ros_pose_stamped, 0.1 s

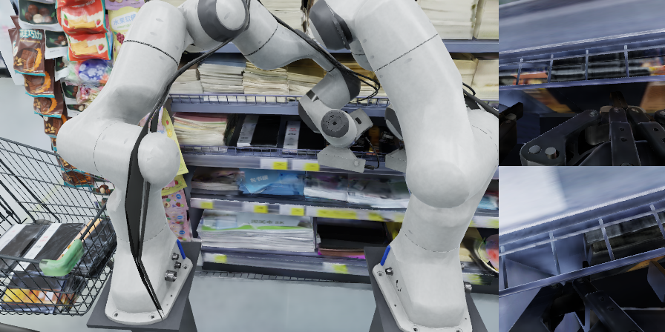R 536 -385 27, 82 3 -57, 14 96 25, 60. L 516 -221 38, 73 -25 -63, 32 95 -1, 0. Camera -525 -3 700, 80 9 -59, 8 -100 -5
right_pose: {position: {x: 0.5362, y: -0.3846, z: 0.0266}, orientation: {x: 0.122, y: 0.878, z: 0.080, w: 0.455}}
right_gripper: {position: 0.0598}
left_pose: {position: {x: 0.5162, y: -0.2209, z: 0.0384}, orientation: {x: 0.147, y: 0.891, z: -0.073, w: 0.423}}
left_gripper: {position: 0.0003}

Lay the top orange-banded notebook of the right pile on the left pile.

right_pose: {position: {x: 0.5422, y: -0.3797, z: 0.0294}, orientation: {x: 0.113, y: 0.876, z: 0.087, w: 0.461}}
right_gripper: {position: 0.0600}
left_pose: {position: {x: 0.5151, y: -0.2159, z: 0.0276}, orientation: {x: 0.145, y: 0.896, z: -0.067, w: 0.415}}
left_gripper: {position: 0.0001}
